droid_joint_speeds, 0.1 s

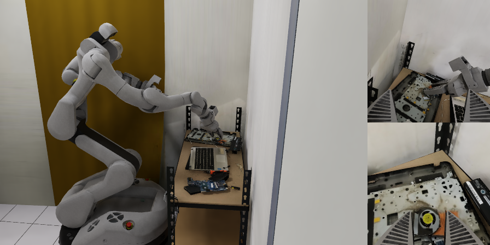R joints 0 -3 -64 -62 32 -47 16, 596 221 37, 31 57 -76, 88 -47 1, 54. L joints 122 -16 -13 -167 -22 31 -11, 348 263 236, 93 -1 -38, 12 -94 32, 118. Camera 603 -1764 845, -10 93 -34, 99 11 0

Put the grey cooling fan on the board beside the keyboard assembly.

[0.01, 0.02, -0.01, 0.06, -0.01, 0.03, 0.01, 0.55, 0.00, 0.00, 0.00, 0.00, 0.00, 0.00, 0.00, 0.01]
